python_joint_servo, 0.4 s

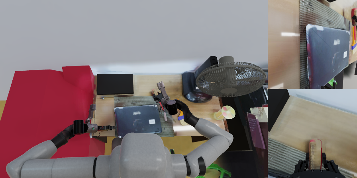R joints 41 55 -69 -108 84 29 -35, 480 -166 60, 63 23 -74, 34 -94 0, 31. L joints -34 91 76 -124 -127 33 4, 224 174 76, 9 -69 -72, 7 -72 70, 31. Camera 50 43 1223, 38 -3 -92, -2 -100 2
right.servo_j([0.720, 0.962, -1.205, -1.878, 1.463, 0.510, -0.612])
right.gripper.move(0.031)
left.servo_j([-0.590, 1.597, 1.323, -2.171, -2.219, 0.580, 0.065])
left.gripper.move(0.031)

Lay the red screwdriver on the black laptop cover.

right.servo_j([0.699, 0.965, -1.160, -1.898, 1.460, 0.532, -0.619])
right.gripper.move(0.022)
left.gripper.move(0.030)
